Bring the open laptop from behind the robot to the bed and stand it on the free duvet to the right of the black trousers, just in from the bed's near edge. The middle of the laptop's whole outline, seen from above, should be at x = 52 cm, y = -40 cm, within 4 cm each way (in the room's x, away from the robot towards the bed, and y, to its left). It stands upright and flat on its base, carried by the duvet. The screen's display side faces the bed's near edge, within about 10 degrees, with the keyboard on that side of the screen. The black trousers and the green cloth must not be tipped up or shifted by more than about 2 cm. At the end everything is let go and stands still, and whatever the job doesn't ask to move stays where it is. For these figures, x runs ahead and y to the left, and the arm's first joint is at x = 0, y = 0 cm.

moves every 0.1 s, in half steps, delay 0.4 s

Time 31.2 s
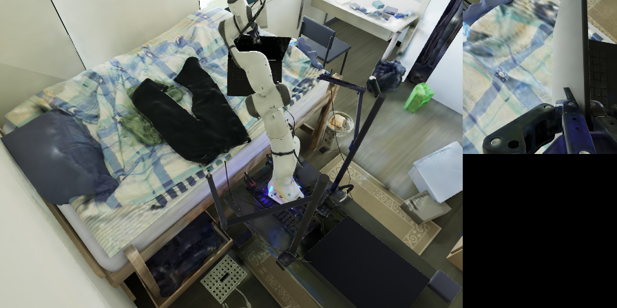C554 R542752627543585529503531405007e543748506

R539446532509472486494
R537446527509474488494
R533446521509478488494
R530446516509480488494
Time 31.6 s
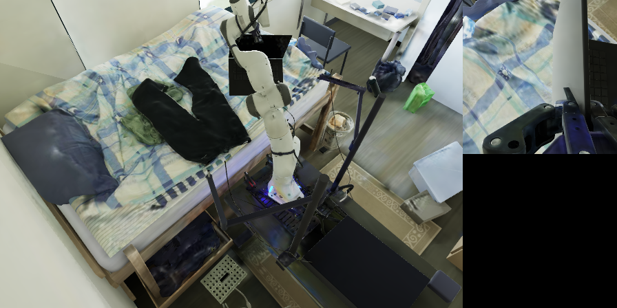C554 R544752630542585531507532405007e544748507

R527446514509480488494
R527446514509480488494
R527446514509480488494
R527450512509484488494
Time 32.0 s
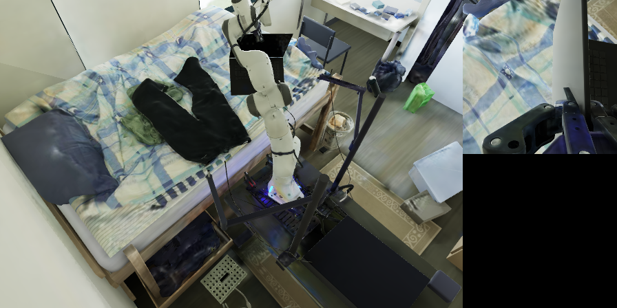C554 R545752631541585533510532406007e545748507

R530460507507490488494
R525476503502496488494
R515490499500500489494
R504502500499500491494e500500500
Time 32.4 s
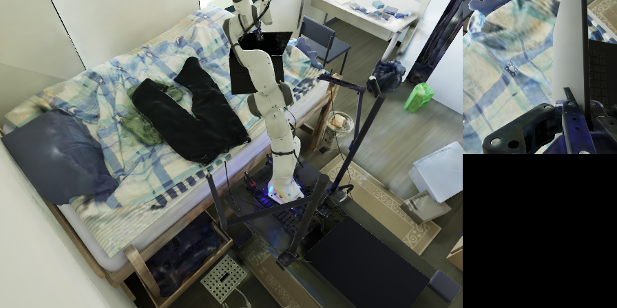C554 R546748633539584538516534407007e546747506

R496506500500502494494e499502502
R496504500
hold
R504496501
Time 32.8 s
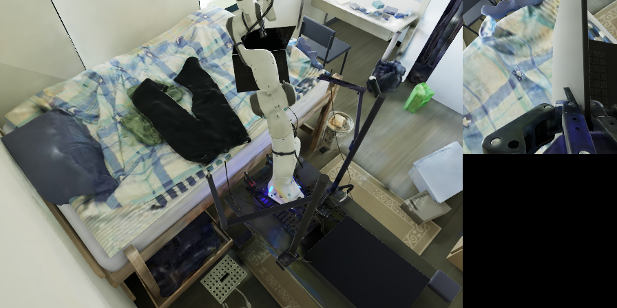C554 R549744633541582540520535408007e548746505

R508496501
R508496501
R506496502
hold
